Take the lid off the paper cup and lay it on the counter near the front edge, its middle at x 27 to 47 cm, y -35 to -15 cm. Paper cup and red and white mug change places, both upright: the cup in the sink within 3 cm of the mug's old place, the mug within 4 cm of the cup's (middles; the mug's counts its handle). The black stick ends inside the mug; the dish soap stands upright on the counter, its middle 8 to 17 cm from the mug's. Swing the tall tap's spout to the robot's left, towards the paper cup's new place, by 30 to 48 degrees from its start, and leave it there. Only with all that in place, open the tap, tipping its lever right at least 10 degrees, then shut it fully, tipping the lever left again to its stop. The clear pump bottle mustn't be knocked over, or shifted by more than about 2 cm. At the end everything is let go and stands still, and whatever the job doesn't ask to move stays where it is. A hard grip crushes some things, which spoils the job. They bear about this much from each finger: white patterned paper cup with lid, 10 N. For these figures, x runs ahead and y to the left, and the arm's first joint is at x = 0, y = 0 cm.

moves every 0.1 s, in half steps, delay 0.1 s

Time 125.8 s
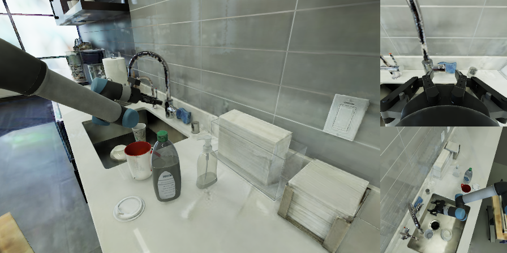C527 R456577481573542554560500420060

hold
hold
hold
hold
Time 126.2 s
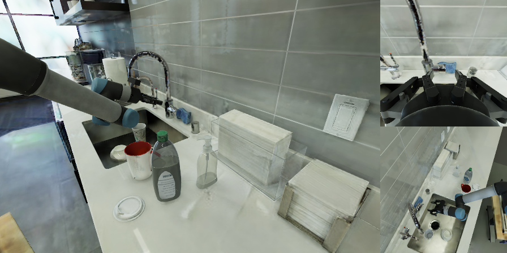C527 R456577480573542554560500420060

hold
hold
hold
hold
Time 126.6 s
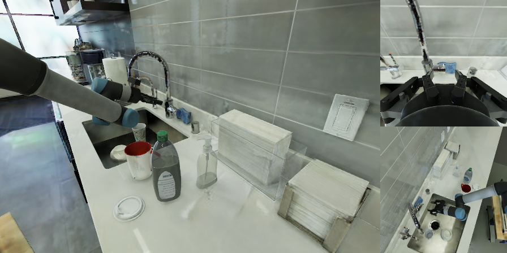C527 R456577481573542554560500420060

hold
hold
hold
hold
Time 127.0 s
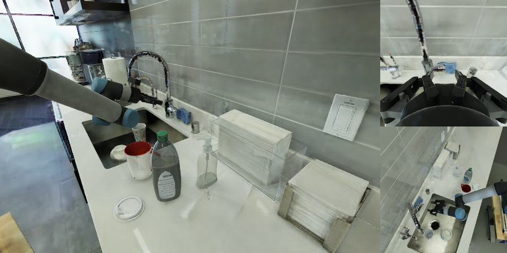C527 R456577481573542554560500420060

done
